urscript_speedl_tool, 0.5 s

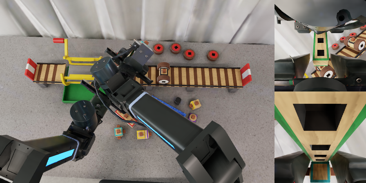R -6 589 343, 31 39 87, -77 -43 47, 31. L -76 621 260, 41 24 88, 77 43 -48, 46. Camera 845, -1 94 33, 100 1 0

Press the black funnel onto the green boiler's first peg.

speedl(in_tool([0.000, -0.001, 0.001, 0.00, 0.00, 0.00]), a=5) # right
rq_move(254) # right
speedl(in_tool([-0.001, 0.000, 0.000, 0.01, 0.01, 0.00]), a=5) # left
rq_move(255) # left
